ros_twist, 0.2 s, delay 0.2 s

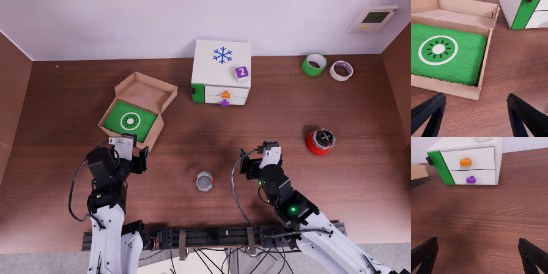R 262 -132 143, 87 19 -46, 12 -98 -18, 85. L 288 259 136, 79 -20 -58, -21 -98 5, 64. Camera 29 34 894, 36 -1 -93, -2 -100 0

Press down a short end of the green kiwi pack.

right_twist: {linear: {x: 0.038, y: 0.130, z: -0.002}, angular: {x: 0.32, y: 0.33, z: 0.11}}
right_gripper: {position: 0.071}
left_twist: {linear: {x: 0.067, y: 0.048, z: -0.011}, angular: {x: 0.15, y: 0.45, z: -0.09}}
left_gripper: {position: 0.044}
